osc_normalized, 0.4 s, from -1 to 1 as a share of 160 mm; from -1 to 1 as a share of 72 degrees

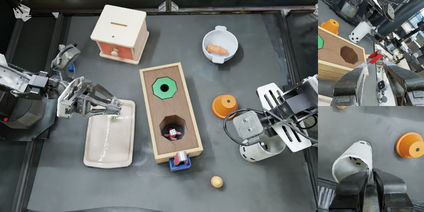R -90 -245 142, 0 2 -100, 94 33 0, 4. L -62 119 215, -15 -97 -17, -71 -1 70, 25. Camera -249 1 696, 37 4 -93, 2 -100 -4

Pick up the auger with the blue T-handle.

[-0.006, 0.000, 0.011, 0.001, -0.002, -0.002, 0.11, 0.217, 0.216, -0.074, 0.149, -0.030, 0.047, -0.49]
